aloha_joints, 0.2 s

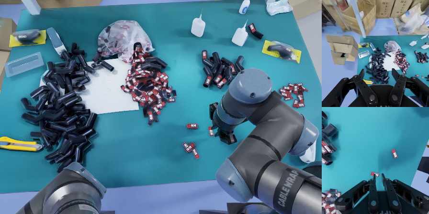R joints -46 -76 -147 -47 90 115, 298 -199 40, -1 0 -100, -95 -32 1, 23. L joints -44 -54 -110 -86 69 41, 379 362 412, 47 -2 -88, 2 -100 3, 88. Camera 78 -6 752, 39 -1 -92, -1 -100 1
[-0.768, -0.947, -1.920, -1.502, 1.209, 0.708, 1.00, -0.807, -1.329, -2.558, -0.827, 1.573, 1.999, 0.26]

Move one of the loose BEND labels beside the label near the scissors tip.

[-0.768, -0.947, -1.920, -1.502, 1.209, 0.708, 1.00, -0.978, -1.147, -2.670, -0.898, 1.571, 1.472, 0.26]
